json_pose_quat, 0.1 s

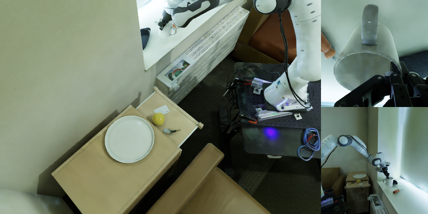R 670 -391 355, 31 -16 -94, 52 85 3, 7. Camera 602 620 1266, 3 -45 -89, -100 -8 0
{"arm": {"position": [0.670, -0.391, 0.355], "rotation": [0.174, 0.268, 0.947, -0.035], "gripper": 0.007}}

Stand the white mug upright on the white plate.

{"arm": {"position": [0.646, -0.342, 0.373], "rotation": [0.170, 0.217, 0.960, -0.038], "gripper": 0.000}}
